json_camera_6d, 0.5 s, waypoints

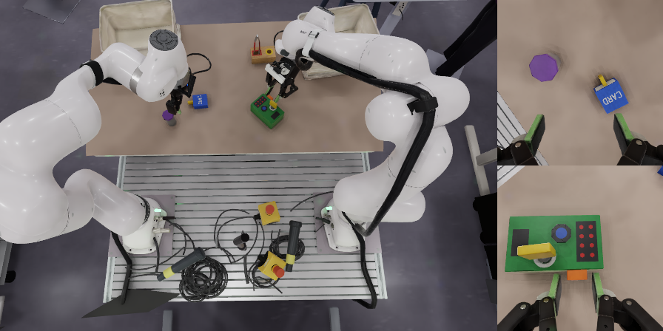R 94 -272 1141, -41 62 67, -70 -69 21, 42. L -235 -232 1053, -6 22 97, 37 -90 23, 81. Camera 1069, -1 -28 -96
{"right": {"position": [0.094, -0.272, 1.141], "rotation": [-0.590, 0.386, -0.709, -0.697, -0.687, 0.206], "gripper": 0.042}, "left": {"position": [-0.235, -0.232, 1.053], "rotation": [-0.927, -0.373, 0.028, 0.369, -0.902, 0.225], "gripper": 0.081}}

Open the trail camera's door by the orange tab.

{"right": {"position": [0.092, -0.272, 1.141], "rotation": [-0.590, 0.383, -0.711, -0.695, -0.689, 0.204], "gripper": 0.000}, "left": {"position": [-0.235, -0.232, 1.053], "rotation": [-0.928, -0.370, 0.029, 0.367, -0.902, 0.225], "gripper": 0.082}}
